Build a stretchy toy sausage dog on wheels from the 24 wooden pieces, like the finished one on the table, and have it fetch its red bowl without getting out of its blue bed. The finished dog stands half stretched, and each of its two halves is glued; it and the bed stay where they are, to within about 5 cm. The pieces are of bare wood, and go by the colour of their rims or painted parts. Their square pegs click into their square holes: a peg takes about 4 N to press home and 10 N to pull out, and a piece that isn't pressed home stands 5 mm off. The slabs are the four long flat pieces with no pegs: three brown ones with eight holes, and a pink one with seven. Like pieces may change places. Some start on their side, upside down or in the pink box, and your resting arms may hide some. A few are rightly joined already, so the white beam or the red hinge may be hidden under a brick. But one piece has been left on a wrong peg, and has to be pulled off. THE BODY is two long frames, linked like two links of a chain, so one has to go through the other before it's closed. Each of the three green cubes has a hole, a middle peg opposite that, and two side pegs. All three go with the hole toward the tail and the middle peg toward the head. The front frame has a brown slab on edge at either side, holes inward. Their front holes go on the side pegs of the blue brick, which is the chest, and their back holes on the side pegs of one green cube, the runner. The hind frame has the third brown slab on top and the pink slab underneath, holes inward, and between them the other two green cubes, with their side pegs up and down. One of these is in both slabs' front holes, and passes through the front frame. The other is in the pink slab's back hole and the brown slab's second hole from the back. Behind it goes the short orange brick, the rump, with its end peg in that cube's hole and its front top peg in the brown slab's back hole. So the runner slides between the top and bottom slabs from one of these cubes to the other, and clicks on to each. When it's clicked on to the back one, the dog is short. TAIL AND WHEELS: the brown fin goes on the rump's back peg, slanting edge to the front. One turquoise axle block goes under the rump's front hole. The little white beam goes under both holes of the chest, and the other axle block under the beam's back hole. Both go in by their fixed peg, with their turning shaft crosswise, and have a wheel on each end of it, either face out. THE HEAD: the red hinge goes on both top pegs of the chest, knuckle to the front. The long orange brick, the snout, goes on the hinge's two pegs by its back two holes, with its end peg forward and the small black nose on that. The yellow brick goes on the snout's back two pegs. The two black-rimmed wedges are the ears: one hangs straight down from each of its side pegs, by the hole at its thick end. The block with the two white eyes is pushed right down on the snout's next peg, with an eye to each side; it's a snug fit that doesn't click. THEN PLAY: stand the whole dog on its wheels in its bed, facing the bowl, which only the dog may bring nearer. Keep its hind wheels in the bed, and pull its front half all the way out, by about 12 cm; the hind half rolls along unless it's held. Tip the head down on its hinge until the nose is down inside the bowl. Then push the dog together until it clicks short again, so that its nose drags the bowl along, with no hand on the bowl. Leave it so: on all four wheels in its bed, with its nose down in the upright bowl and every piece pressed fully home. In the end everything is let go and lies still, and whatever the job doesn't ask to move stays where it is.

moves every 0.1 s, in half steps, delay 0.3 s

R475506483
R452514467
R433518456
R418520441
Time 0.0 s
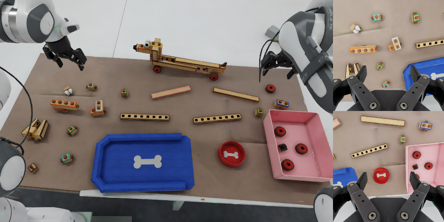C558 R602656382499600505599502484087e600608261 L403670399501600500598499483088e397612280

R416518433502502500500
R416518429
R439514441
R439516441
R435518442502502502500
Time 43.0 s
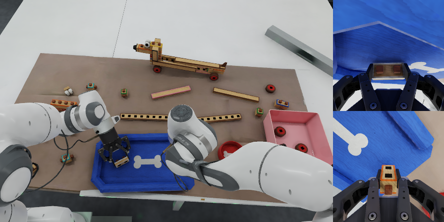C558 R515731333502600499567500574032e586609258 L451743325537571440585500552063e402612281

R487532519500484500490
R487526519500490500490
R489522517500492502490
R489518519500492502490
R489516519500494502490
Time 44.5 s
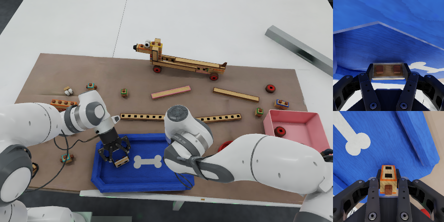C558 R513737336502600498551501586032e584611265 L451743325537571440585500552063e402612281

R504496498
R504496498
R504496498
R504496498
R504496498
R504496498
R504496498
R504496498
R504496498
R504496498
R504498496
R504498496
R504500496
R502502496
R502502496
hold
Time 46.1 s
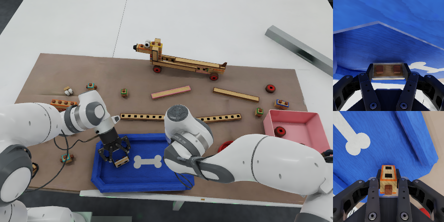C558 R513736336502600498551500586032e584611265 L451743325537571440585500552063e402612281

hold
hold
hold
hold
R498500504 L500500500500502500524
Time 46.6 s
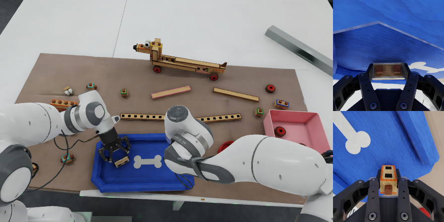C558 R514736336503600498551500586032e584611264 L451743325537571440585500552063e402612281

R496502506 L500500500500502500524
R496502506500500502525 L498500500500502500524
R496502506500500502525 L498502500500500500520
R496502506500500502525 L498502500500500500507
R496502506500500502519
R496502506500500502507
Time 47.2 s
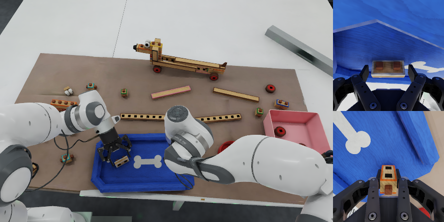C558 R514736336503600498551500586035e584611264 L451742325537571440585500552084e402612281

R496502506
R496502504
R498502504
hold
hold
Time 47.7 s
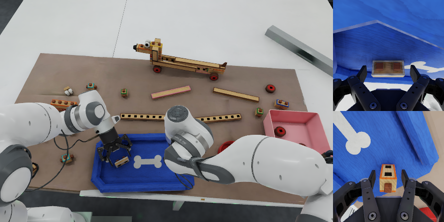C558 R513736336503600498551500586056e584611264 L451742325537571440585500552087e402612281

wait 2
R496474500 L492480508
R496446500 L487458519
R510410507498510500500 L496424530498494498500
R527378512498520500500 L504398540496488496500
R551388519498528500500 L530404536496480496500
R570408524500530502500 L556418531494474496500
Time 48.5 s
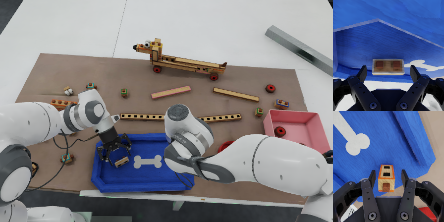C558 R513735337502600499551500586056e584610264 L451741325537570440585500552087e402612281

R577436524498530502500 L573440522492474496500
R582464525498530502500 L585458515490474497500
R584482525496530502500 L593470515488476497500
R583494523496530502500 L597476514488476497500
R585496521496530502500 L599482520488476497468
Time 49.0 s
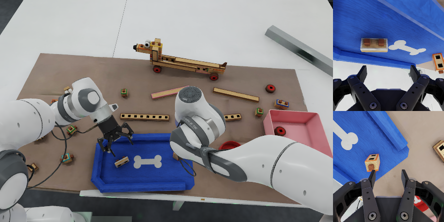C558 R523718344503600500563498577056e588608255 L457726332547566442580496561087e402611277

R585496521496530502500 L602488524488476497468
R583492519498530504500 L602492526488476497469
R583492521498530504500 L604494528488476497484
R581490521500530504500 L604494530486476497500
R579492521500530502500 L604492528486476497500
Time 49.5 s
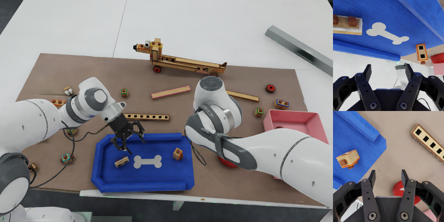C558 R540717353503600499574499567056e590608255 L473721334558561445571496570064e403611277

R579492523500532502500 L604492528486474495500
R580492525500532502500 L606492528486474495500
R580494527500532502500 L604492526486476495500
R580494531500532502500 L593508517488480497500
R578496536500532502500 L585522509488482499500
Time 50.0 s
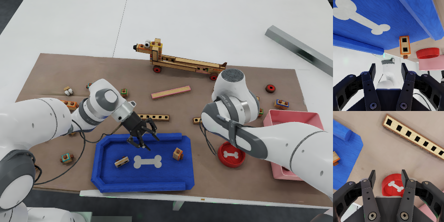C558 R556717361502600499584499554056e592608256 L490718337567555450562496579055e405613281

R576496540500530500500 L576534504490484499500
R575498546500530500500 L556528503490488501500
R575500550500530500500 L538518506492492500500
R577502554500530500500 L525508509494494502500
R579506558500530498500 L519502511494494502500
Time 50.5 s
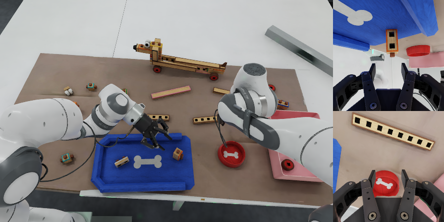C558 R573716366501600499592500540056e594608257 L504720338573551455554497584055e407614285

R582506559498530498500 L517500511494494502500
R580508560498530498500 L517500509494494502500
R582508561498530498500 L516502507496494502500
R584506559498530498500 L512502503
R584506559498530496500 L506502502
